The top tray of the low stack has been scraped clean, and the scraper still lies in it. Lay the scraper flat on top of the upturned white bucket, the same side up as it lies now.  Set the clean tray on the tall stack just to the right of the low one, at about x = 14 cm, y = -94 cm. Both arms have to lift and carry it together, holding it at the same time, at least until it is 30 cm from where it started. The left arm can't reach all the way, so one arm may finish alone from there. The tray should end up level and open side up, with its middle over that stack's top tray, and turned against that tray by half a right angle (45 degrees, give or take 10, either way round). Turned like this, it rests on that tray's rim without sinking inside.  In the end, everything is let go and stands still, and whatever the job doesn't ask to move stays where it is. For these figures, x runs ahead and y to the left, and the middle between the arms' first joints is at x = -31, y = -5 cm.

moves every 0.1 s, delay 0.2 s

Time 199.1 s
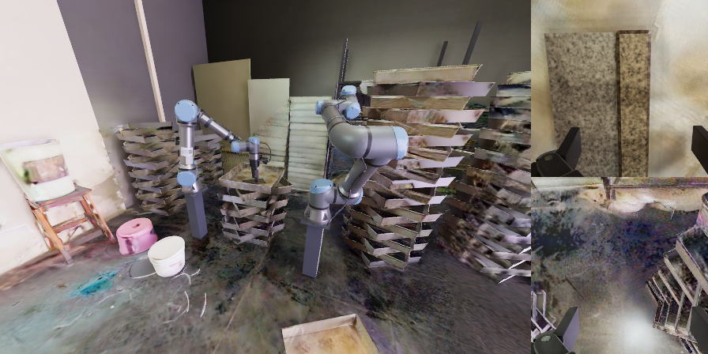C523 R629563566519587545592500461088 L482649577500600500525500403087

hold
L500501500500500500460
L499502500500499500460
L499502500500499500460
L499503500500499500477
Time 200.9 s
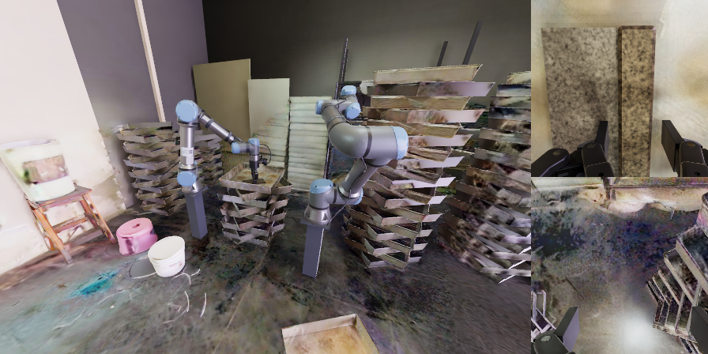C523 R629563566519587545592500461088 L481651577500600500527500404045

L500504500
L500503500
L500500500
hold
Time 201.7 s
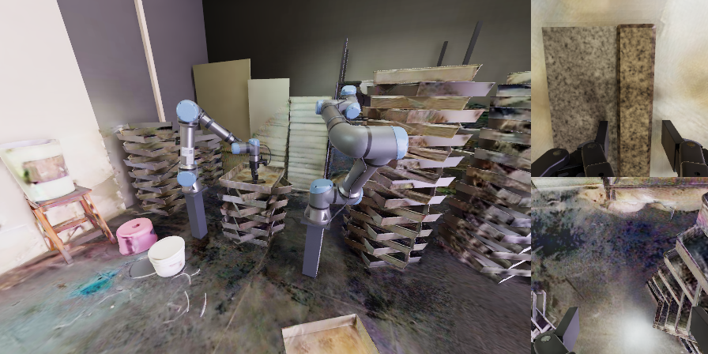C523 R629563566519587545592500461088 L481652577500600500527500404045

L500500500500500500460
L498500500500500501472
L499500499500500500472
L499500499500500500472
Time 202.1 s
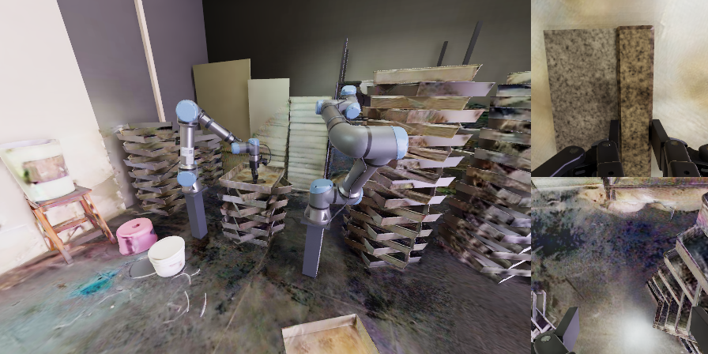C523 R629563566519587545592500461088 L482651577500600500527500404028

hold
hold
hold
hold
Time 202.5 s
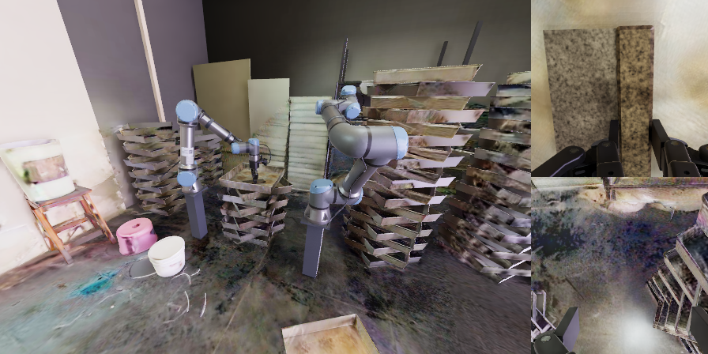C523 R629563566519587545592500461088 L481651577500600501527500404028

L500498500
L500496500
L500491500
L501485500
L501475500
L501468500
L499455493500502500490
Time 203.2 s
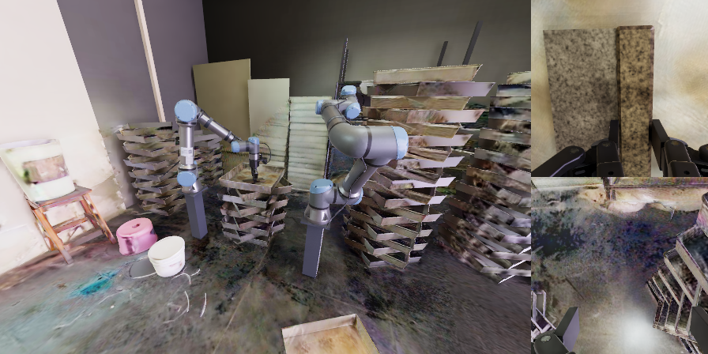C523 R629563566519587545592500461088 L481648577500600500527500404028

L497447486500505500490
L493448469500510499490
L490456458500513499490
L486462450500516500490
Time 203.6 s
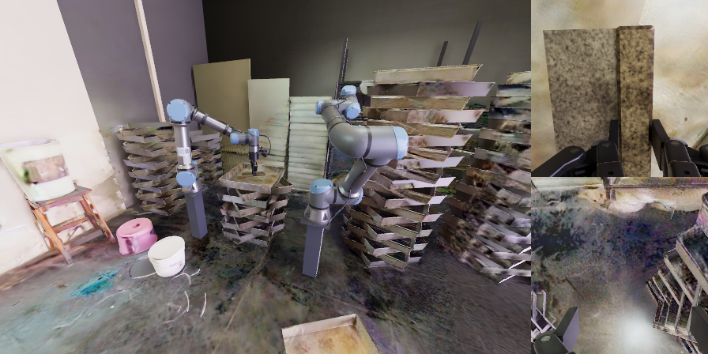C523 R629563566519587545592500461088 L480630572500600500522500402028

L484461451500516500490
L481462452500517500490
L479462453500516499490
L477462454500517499490
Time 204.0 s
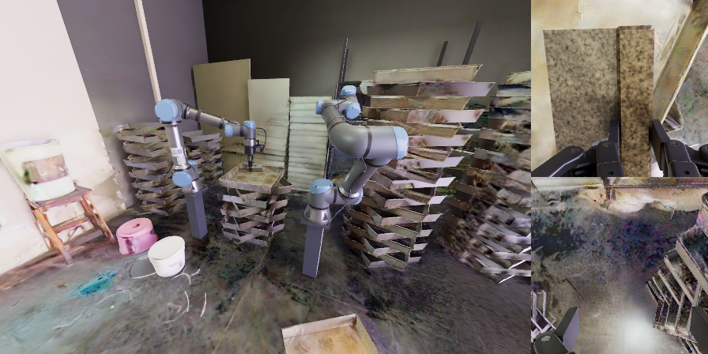C523 R629563566519587545592500461088 L475618556499600500504500400028

L476462454500517499490
L474462455500517500490
L472462456500517500490
L473466462500515500490
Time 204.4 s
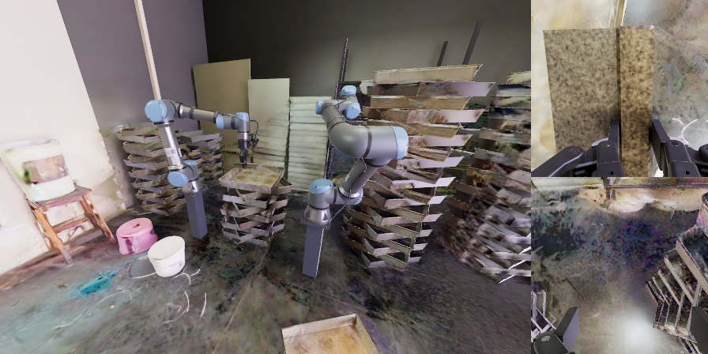C523 R629563566519587545592500461088 L466604539500600500482500402028

L475470468500514499490
L486483482500508499490
L494492493500503499490
hold
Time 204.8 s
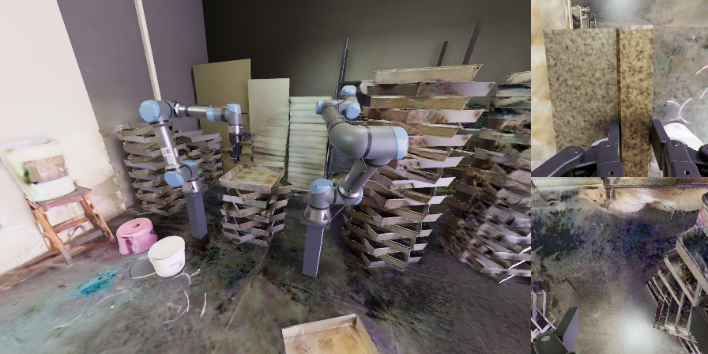C523 R629563566519587545592500461088 L456592525500600500463500407028

hold
L501501498
L503508493500502500490
L505518483500505500490
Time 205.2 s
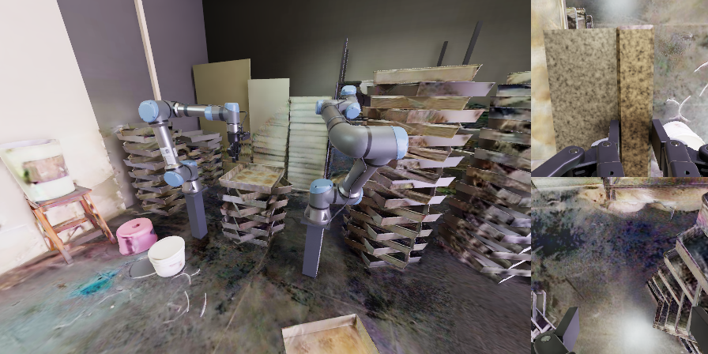C523 R629563566519587545592500461088 L456592525500600500464500407028

L506531473500507500490
L504541463500509500490
L501551455500511500490
L496560447500513501490
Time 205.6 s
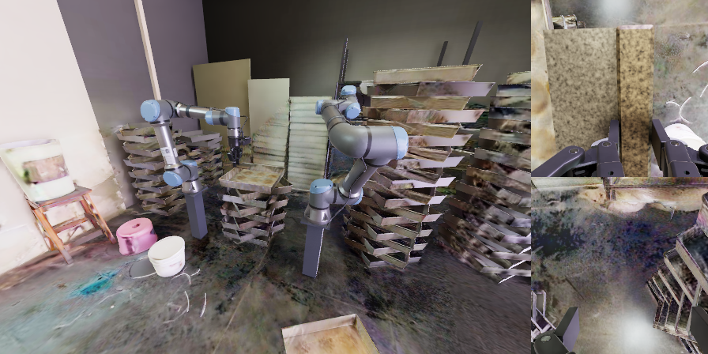C523 R629563566519587545592500461088 L457599518501600500458500409028

L489569441500515501490
L480576437500516501490
L468582435500518500490
L456587435500519500490
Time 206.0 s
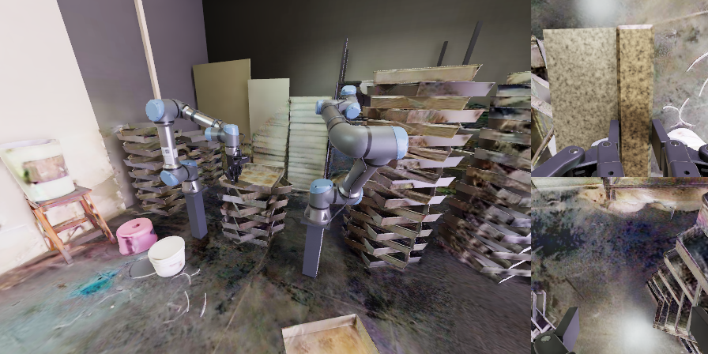C523 R629563566519587545592500461088 L454625495500600500441500419028

L442591438500520500490
L430593444500520500490
L419592453500521500490
L409590464500521500490
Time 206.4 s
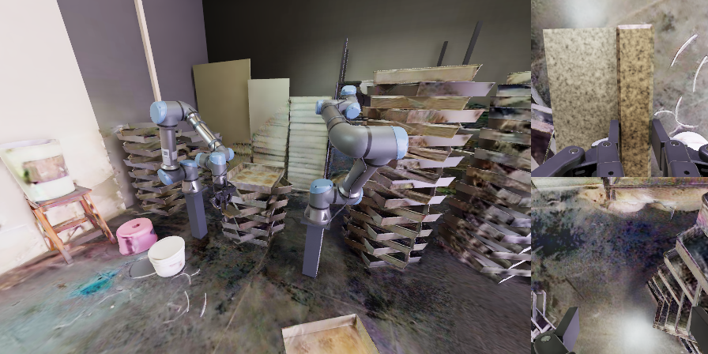C523 R629563566519587545592500461088 L435658472501600500423500436028

L402587477501521501490
L398582490501521501490
L397576503500521500490
L398569516500521500490
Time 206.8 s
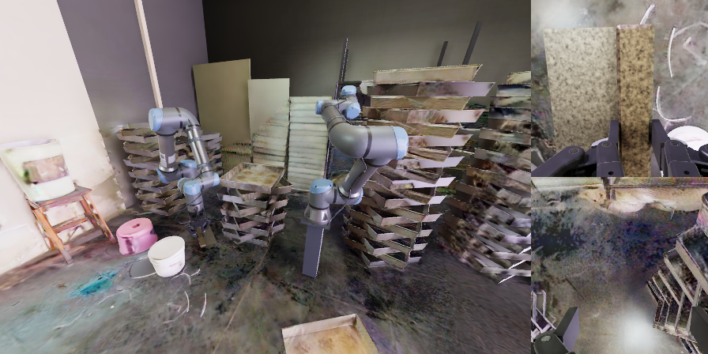C523 R629563566519587545592500461088 L400690462500600500409500459028

L403562527500520500490
L410553536501519500490
L418545542500518500490
L427538546500518500490
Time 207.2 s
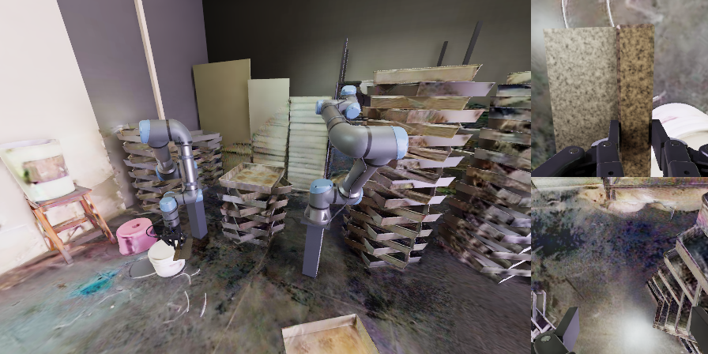C523 R629563566519587545592500461088 L364714471500600500401500484028

L437531548500516500490
L447524548501515500490
L456518545501512500490
L465514540500511500490
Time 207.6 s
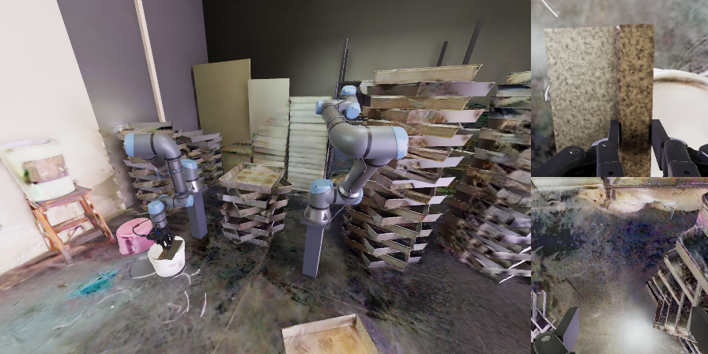C523 R629563566519587545592500461088 L342725486500600500400500503028

L474510532500508500490
L482507524500506500490
L490504515500504500490
L496502507
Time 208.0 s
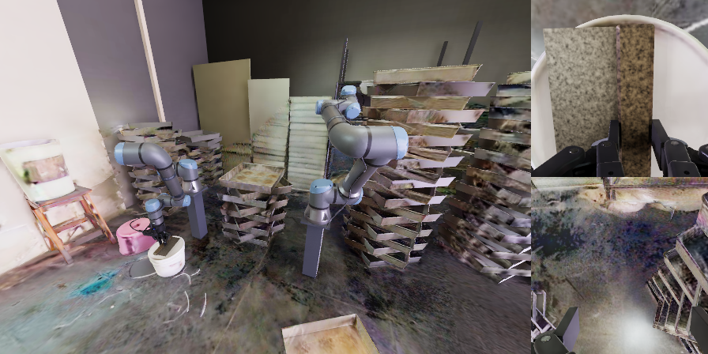C523 R629563566519587545592500461088 L330729499500600500401500516028

L499501502
hold
hold
hold
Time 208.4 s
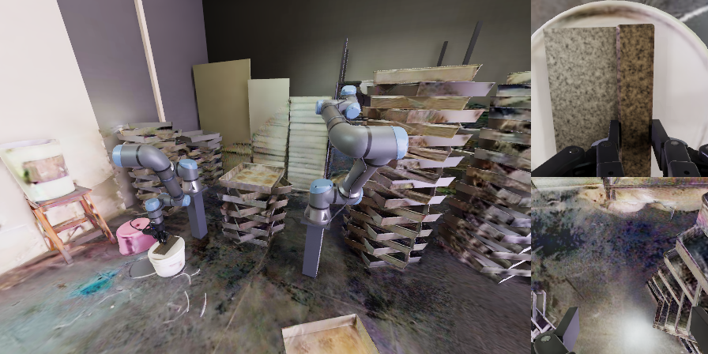C523 R629563566519587545592500461088 L328730502500600500402500519028

hold
L499501501
L499502501
L499502500
L499502499
L499502499
L499502500
L499502499
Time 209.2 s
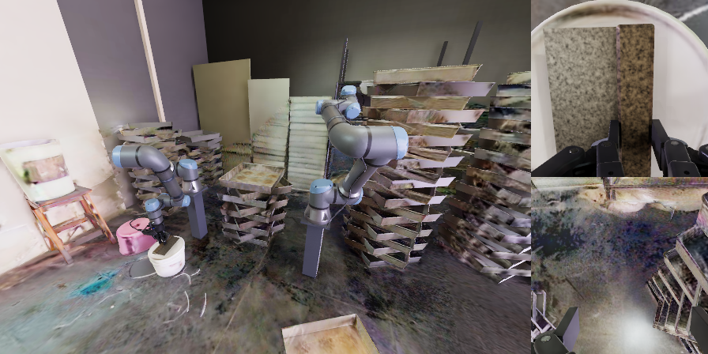C523 R629563566519587545592500461088 L327731502500600500402500519028

L498502499
L498502499
L499502500
L499503500
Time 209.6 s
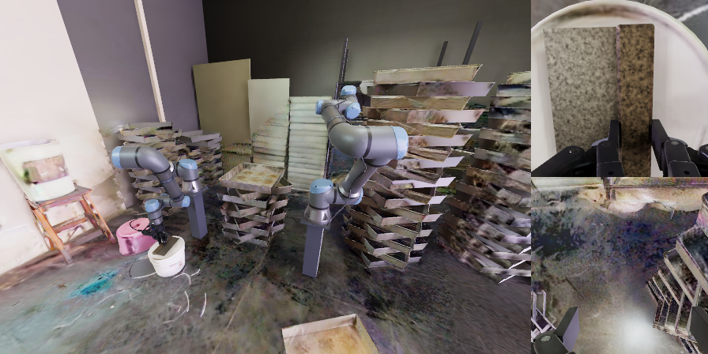C523 R629563566519587545592500461088 L327732502500600500402500519028

L499502499
L499502499
L500502500
L500502500
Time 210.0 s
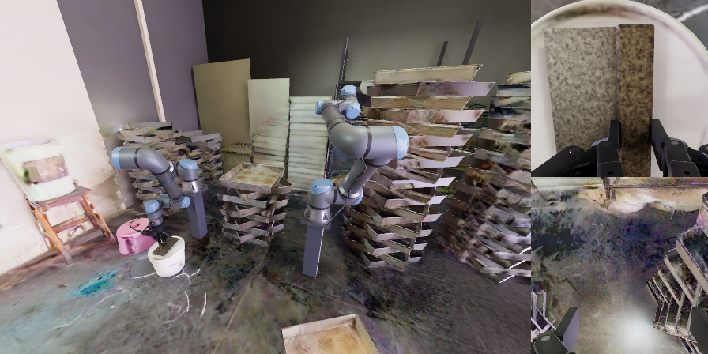C523 R629563566519587545592500461088 L326733502500600500402500519028

L500502499
L500502499
L500502500
L500502500
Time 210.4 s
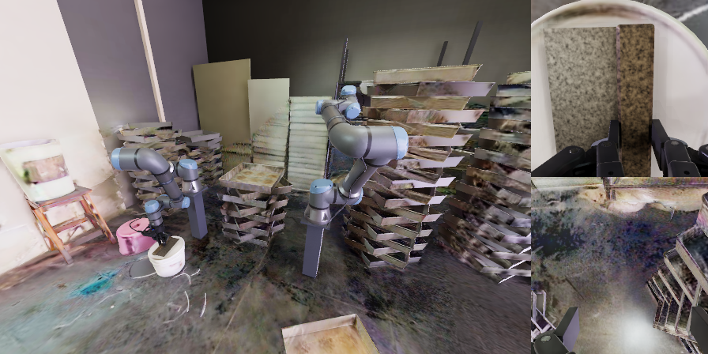C523 R629563566519587545592500461088 L326733502500600500402500519028

L500502499
hold
L500502499
L500502500
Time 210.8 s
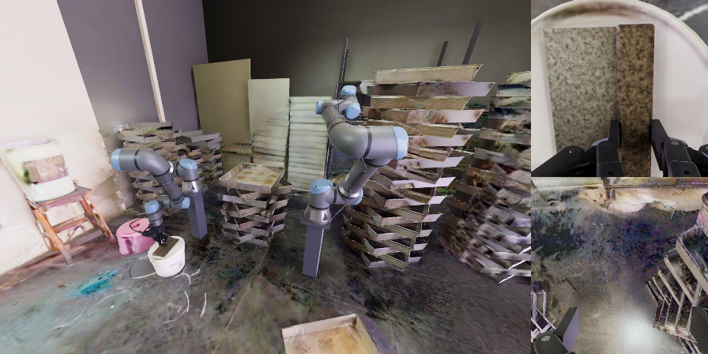C523 R629563566519587545592500461088 L326734502500600500402500519028

hold
L500502500
L500502500
L500502500
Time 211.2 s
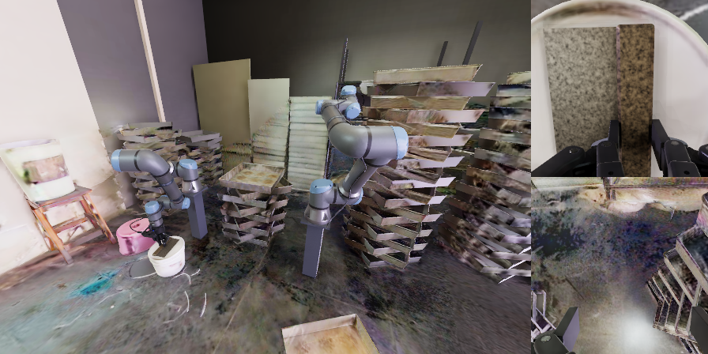C523 R629563566519587545592500461088 L326735502500600500402500519028

hold
hold
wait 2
L500500499500500500517
L500499499500500500517
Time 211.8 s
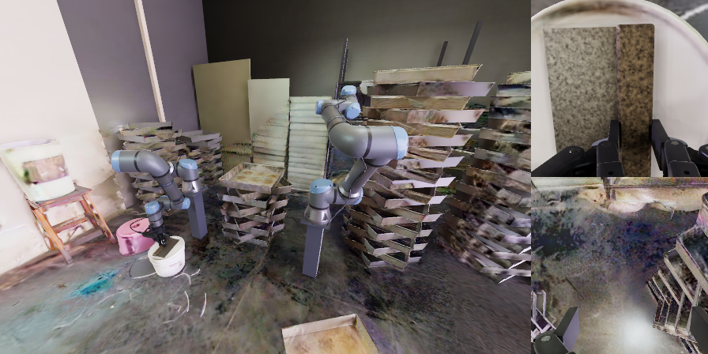C523 R629563566519587545592500461088 L326735502500600500402500519028

L500498500500500500517
L500497500500500500509
L502489500500499500500
L504481499
